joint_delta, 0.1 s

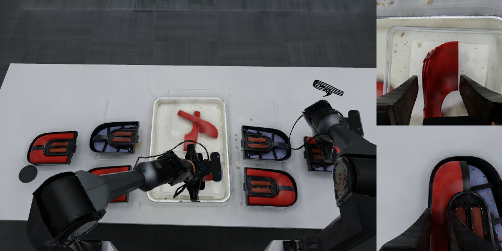R joints -6 105 -59 -38 49 114, 321 -427 68, 3 -48 -87, -100 6 -6, 19. L joints -52 104 -56 -2 21 33, 230 -28 41, 21 -32 -92, -98 -5 -21, 55. Camera 1 -2 856, 43 1 -90, 0 -100 -2

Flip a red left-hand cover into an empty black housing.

R500500500500500500513 L500500500500500500475
